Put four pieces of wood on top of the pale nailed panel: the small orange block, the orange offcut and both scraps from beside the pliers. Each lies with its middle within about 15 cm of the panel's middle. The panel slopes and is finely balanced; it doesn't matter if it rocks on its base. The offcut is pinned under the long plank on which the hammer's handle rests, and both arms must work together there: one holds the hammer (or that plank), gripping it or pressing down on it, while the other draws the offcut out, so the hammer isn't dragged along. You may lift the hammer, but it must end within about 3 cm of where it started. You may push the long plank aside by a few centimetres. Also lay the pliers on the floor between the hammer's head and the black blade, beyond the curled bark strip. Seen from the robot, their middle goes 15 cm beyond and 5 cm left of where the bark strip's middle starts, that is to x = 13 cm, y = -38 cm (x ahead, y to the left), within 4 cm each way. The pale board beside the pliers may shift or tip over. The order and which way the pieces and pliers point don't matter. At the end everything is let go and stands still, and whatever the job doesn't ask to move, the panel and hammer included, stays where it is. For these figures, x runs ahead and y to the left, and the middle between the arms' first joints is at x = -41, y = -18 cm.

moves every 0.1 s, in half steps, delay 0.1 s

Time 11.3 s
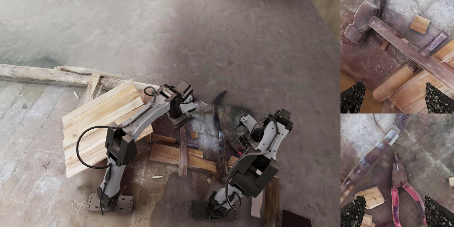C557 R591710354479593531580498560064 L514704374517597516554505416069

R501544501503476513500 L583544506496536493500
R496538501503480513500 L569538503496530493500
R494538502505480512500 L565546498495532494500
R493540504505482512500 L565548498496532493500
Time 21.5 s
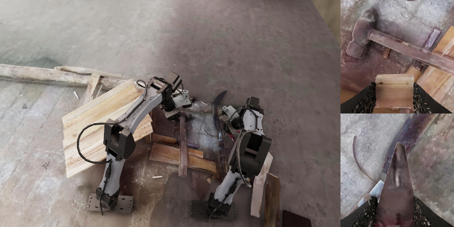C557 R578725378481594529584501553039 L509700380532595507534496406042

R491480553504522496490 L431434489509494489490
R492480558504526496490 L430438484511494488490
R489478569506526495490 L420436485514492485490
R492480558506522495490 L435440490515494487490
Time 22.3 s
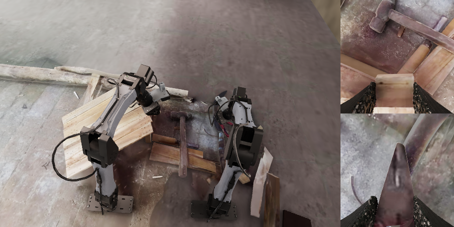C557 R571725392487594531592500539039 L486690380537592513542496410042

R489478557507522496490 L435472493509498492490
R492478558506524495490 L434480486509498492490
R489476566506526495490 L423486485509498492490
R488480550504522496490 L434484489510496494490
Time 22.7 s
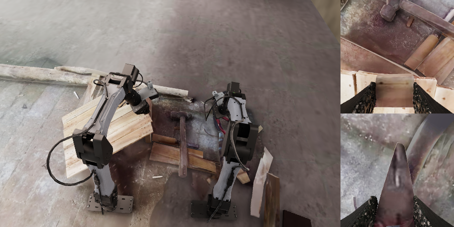C557 R568724400491594533595499531039 L475691381538591515546495411042

R487482543503524497490 L437484492510498494490
R487484543503526497490 L437490489507500493490
R487482554503526497490 L427496490507500493490
R489482545503522497490 L438492491507498496490
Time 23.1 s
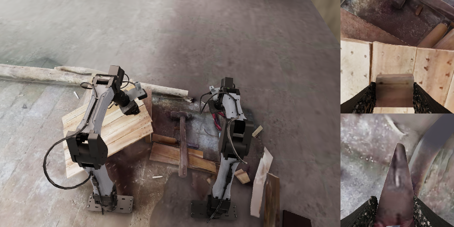C557 R564723407494594534597498523039 L463692382539591516549494413042

R489482542503522497490 L441494488507498496490
R488484540502524496490 L440498486506500495490
R486484550502528496490 L429506486505498493490
R488484540503522497490 L440502486503498495490
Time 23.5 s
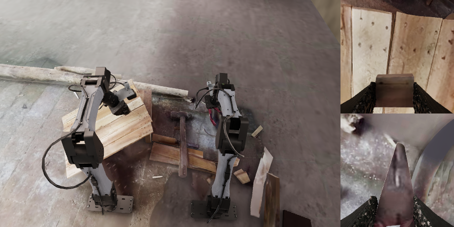C557 R561723414497593536599498515039 L451694383540590518552494415042

R489490536503524497490 L444508485503498495490
R494492532502526496490 L444514485503500495490
R493494544504528496490 L433522487502498493490
R492492534504522496490 L443518489502496493490
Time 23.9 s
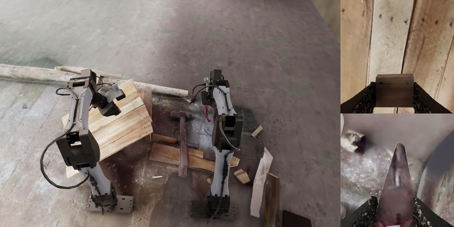C557 R557723421500593536600498506039 L439695383540589521555495417042

R494500527504522496490 L445522492500498494490
R497506524504524496490 L445524492499500493490
R500512530506526495490 L432528493499498493490
R503506527506522495490 L445518492500498494490
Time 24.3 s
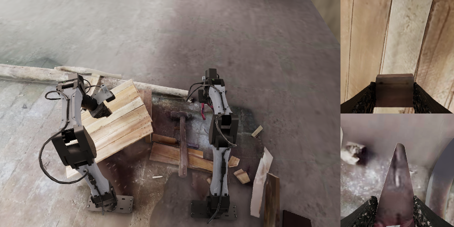C557 R555726424503593536600498498039 L428700383541588522558494418042

R504512526507520496490 L447510494502498496490
R506514524510520496490 L446506497503498495490
R507520526512520495490 L438510499502498493490
R507530526512518495490 L438524496499496493490
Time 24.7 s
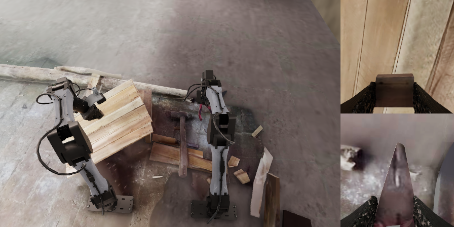C557 R554730425505594535600498491039 L417704383542588523560492420042

R506534522510514494490 L454530493499498493490
R507532520509512495490 L474528491
R509524522510512494490 L482520495
R509512522512510495490 L487512498502500496490
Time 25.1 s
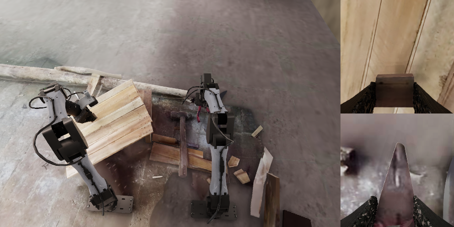C557 R553736426507593535599497486039 L408710383543588522561489422042

R509510519512508495490 L493516498499500496490
R509508519509506495490 L497518500498500494490
R507506520509506495490 L497516500496500496490
R507502520512506495490 L497512500
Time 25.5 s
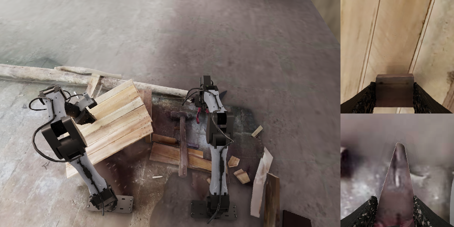C557 R554740426508593535599497485039 L407714382545587519561486422042

R507506520509506495490 L497508500497500497490
R507508517509506495490 L496506498497502497490
R507504517509506495490 L496506498
R507500517509506495490 L497506497
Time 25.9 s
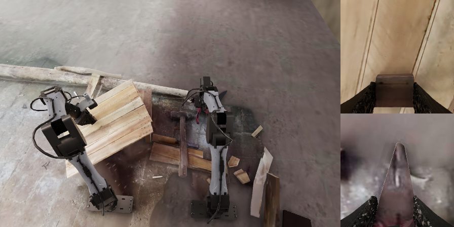C557 R554741426508593536599498485039 L407716383546587517560484422042

R508500515509506495490 L499504496
R508500515506506495490 L497504497
R508500512506506495490 L497504497
R508498512506506495490 L497504497
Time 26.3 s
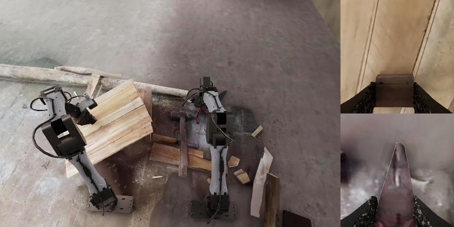C557 R554742427508593537599498484039 L407716383547587517559483421042

R508498512506506495490 L497504497
R508498512506506495490 L497504497
R508500512506504495490 L497504497
R508498512506504495490 L497504497
R506500510504504496490 L499504496
R505498509504504496490 L497504497
R505498509504504496490 L497504497
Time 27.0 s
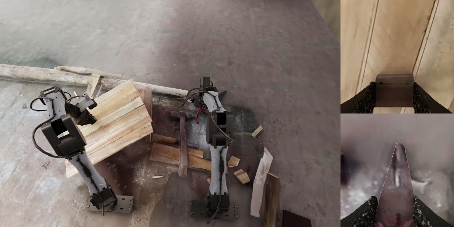C557 R554742427509592537599497484039 L407716383547587517559483421042

R505498509504504496490 L499504496
R504498510504504496490 L499504496
R504500510504504496490 L497504497
R504498510504502496490 L497504497
R504500510 L497504497
R505500509 L497504497
R505498509 L499504496
R505498509 L497504497
R505498509 L499504496
R505498509 L499504496
R505498509 L499504496
R505498509 L499504496
R504498507 L499504496
R502500506 L499504496
R501502504 L499504496
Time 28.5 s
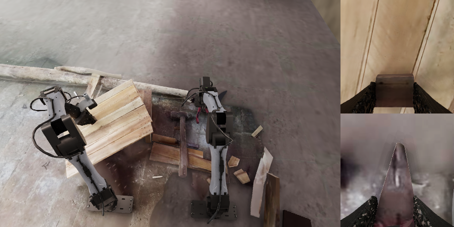C557 R555741428510592539598496483039 L407716383547587517559483421042

L497504497
L499504496
L499504496
L497504497
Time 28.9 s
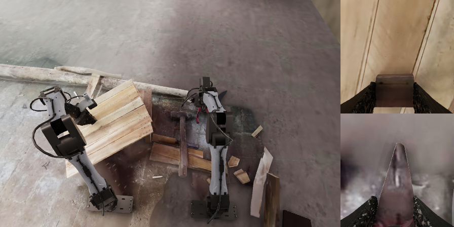C557 R555742428511592539598496483039 L407716383548586517559483421042

L497504497
R499498501500502500516 L497504497497500503522
R499498501501502501516 L497504497497500503522
R500498500501500501514 L499504496497500503519
L509502486492502499500
L511502488490502498500
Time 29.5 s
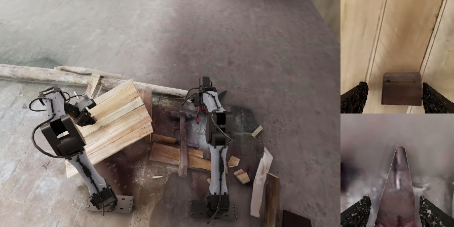C557 R555741429511591540598496482054 L405717384546587520560486421062

R500502494 L511502488490502498500
R498468486496498501500 L511468482501498501500
R497434479493494501500 L510434475510492505500
R496404469487482501500 L541410459508488506500
R495376464483470502500 L568390450508482506500
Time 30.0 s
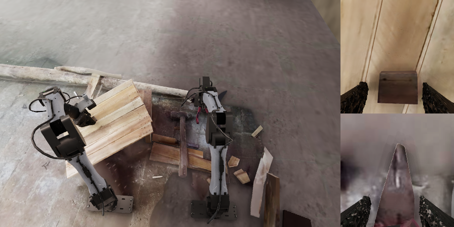C557 R555740428511592538598495483054 L406716382546587520561486422062

R496390453481464503500 L585396454505482506500
R495424437479460503500 L593418460501484504500
R498462419471462504500 L591442464494486502500
R501470432476470506500 L562462477493488501500
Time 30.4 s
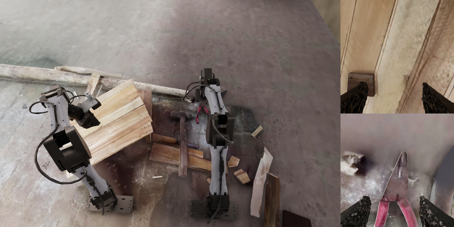C557 R553728426508593536600492498054 L418704374542588523566488426062

R501466432483470507500 L560462477500484503500
R500460431484468509500 L567458467503482503500
R499456423485466510500 L582452460505482506500
R498452443491472511500 L564448478511486506500
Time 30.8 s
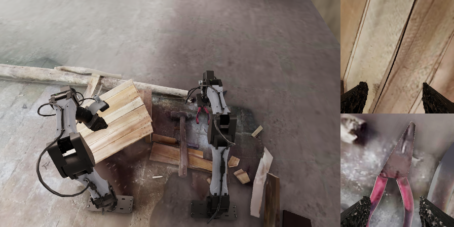C557 R554729418504596526599493511054 L428703368541589520570483430062

R498458438491470511500 L559452482512482505500
R495462435489468512500 L562460480510480505500
R496464426487464512500 L575460471511480506500
R496460442491472511500 L561458481512484505500
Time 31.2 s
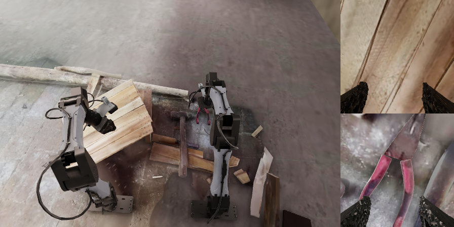C557 R554728411500598522597495524054 L438699363538590522573485434062

R495460437491470514500 L556456482514480504500
R494462430489468515500 L559460482514478504500
R495464419486464515500 L575460473514478504500
R494464433489472515500 L558458481515480502500
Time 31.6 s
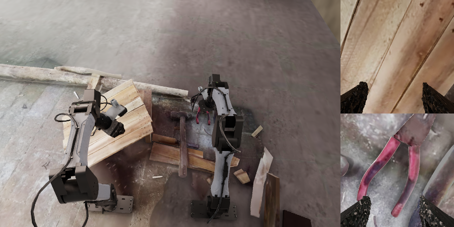C557 R555727405495598518593498537054 L449696358535591524577488437062

R493464432489472515500 L552458483517476501500
R490464429490468516500 L555462484515474502500
R491466417489464518500 L572462476515476502500
R492464430490472516500 L555462486517478498500
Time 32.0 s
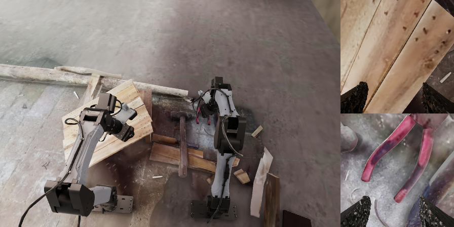C557 R556727398491599513587501549054 L460694352531591527580491440062

R490462431492472518500 L549464489519474497500
R489464427490470519500 L553466488519472497500
R490466416487466522500 L574464478520474498500
R490466429490472519500 L555462489520476496500
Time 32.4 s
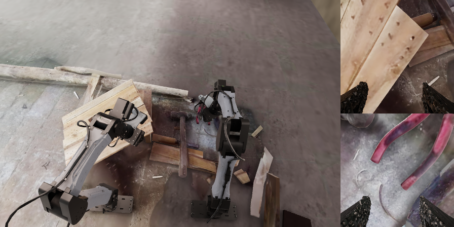C557 R556726391487599508580505559054 L471693347527592529583494444062

R489464427490470519500 L547470493522470494500
R484466421490468522500 L551476495523466493500
R484464413489466523500 L572482482525470492500
R485464425490474522500 L553480493522474489500
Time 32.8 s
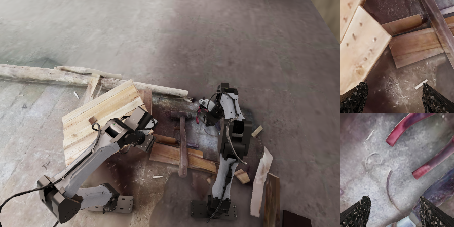C557 R557726384483599503571510570054 L481694341522592533586498448062

R485464425490472522500 L545496503522470489500
R484466421490470525500 L548512506520468490500
R481466410488468526500 L564526494520472490500
R482466422490474525500 L554510503518476487500
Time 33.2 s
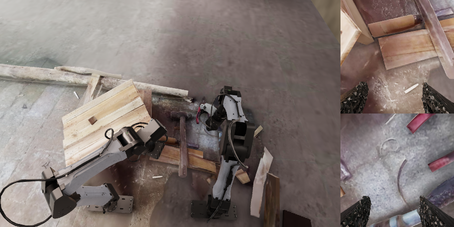C557 R558726377479598498561514578054 L489699336518591538589502455062

R482464422490474525500 L547514511518474484500
R481464421491472526500 L547522514518474484500
R481466410488468529500 L555542508518478487500
R481464424491476526500 L546522507516482485500
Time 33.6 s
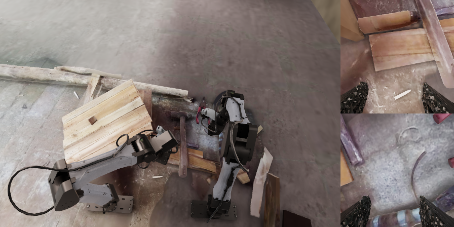C557 R559726370475597493549519585054 L494707334513591540592504461062

R478466424491476526500 L534522526512484484500
R475468418491474529500 L526526541508486485500
R477468411490472531500 L520542544504488489500
R477476411491472532500 L516548545498492491500
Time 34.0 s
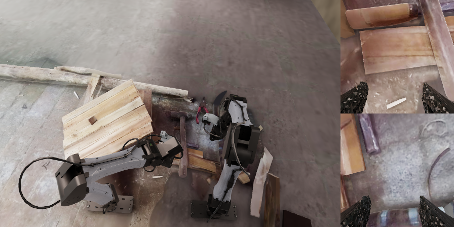C557 R560726363471595488537522590054 L497717336509591541594505467062

R475482415492474531500 L520538541495498488500
R471486419491478529500 L522528537497502487500
R471482434494482527500 L525520528498504486500
R473484449497490524500 L526514523499506487500
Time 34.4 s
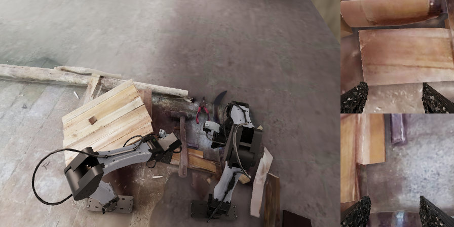C557 R560729354467593481524527593054 L495727341505593536596506471062

R474486459497494521500 L526508520501504489500
R475488466499498520500 L523504520501504489500
R476486473499500517500 L520502517502504490500
R476486476499502517500 L520500517502502490500
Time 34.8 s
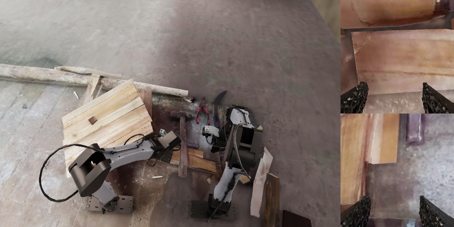C557 R559732350465591478519529594054 L495731343506594532595504470062

R476484476499502517500 L519500515502502490500
R476486476499502517500 L519500515502502490500
R476484476499502517500 L519498515504502489500
R477478477499502517500 L519492512505502490500
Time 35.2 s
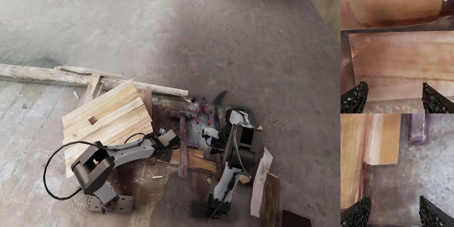C557 R558735349465591478518529594054 L495734344506595530595504470062

R477474480499502517500 L521488511505502490500
R478470482498502515500 L521486508505502490500
R479470479498502515500 L521484508505502490500
R479470479498502515500 L521484511506502489500
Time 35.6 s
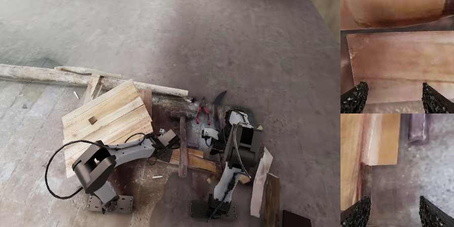C557 R558736349465591479518529594054 L495735344506595529595504470062

R479470479498502515500 L521482511508502491500
R477470477498502515500 L519484510508502491500
R477468477496504517500 L519484510506502492500
R477468477496504517500 L519484510506502492500
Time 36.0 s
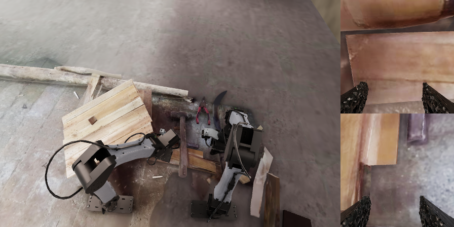C557 R558736349465591479518528594054 L495735345506595530595503469062

R477468477496504517500 L518484508506500492500
R479468479496504517500 L519482510506500492500
R479468479498502515500 L519482510506500492500
R479468479498502515500 L519482510506500492500
R479468479498502515500 L519482510508500491500
R477468477496502517500 L519480510506500489500
R477468477496504517500 L518482508508500491500
R480470478495504515500 L518482508506500492500
R483474475492504512500 L518482508506500492500
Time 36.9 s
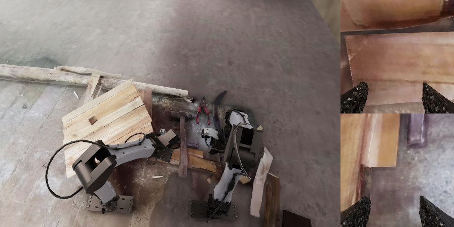C557 R558735350464591481517527595054 L495735345506595530595503469062

R483476475492502512500 L515482508506500492500
R483476475492502512500 L517482507506500492500
R483476475492502512500 L517482507506500492500
R483476475492502512500 L515482508506500492500
R483476475492504512500 L515482508506500492500
R485478474491502511500 L517482507506500492500
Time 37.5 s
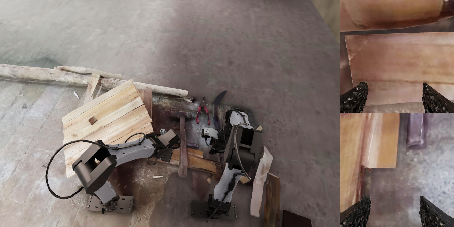C557 R557734350463591482517526595054 L495735345506595530595503469062

R487484474490502509500 L517482507506500492500
R489488475491502508500 L517482507506500492500
R490490477490502506500 L517482507506500492500
R490490480490502506500 L517482507506500492500
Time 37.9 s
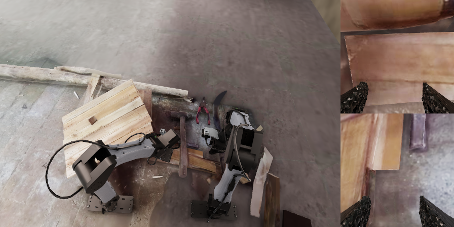C557 R557733349461590482517527595054 L495735345506595530595503469062

R491488481491502505500 L515482508506500492500
R491488481491502505500 L512484508505500493500
R491488481491502505500 L511484506505500493500
R491488481491502505500 L510484505503500495500
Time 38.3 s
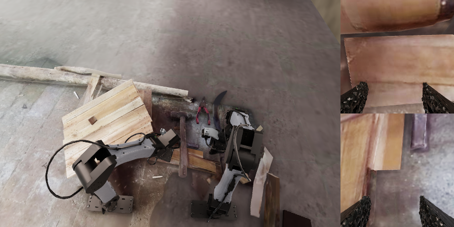C557 R557733349461590482517527595054 L496735345507595530595502469062

R491488481491502505500 L510484505503500495500
R492490485494502505500 L508484506503500495500
R495494488496500504500 L508484506503500495500
R498496494 L510484505503500495500
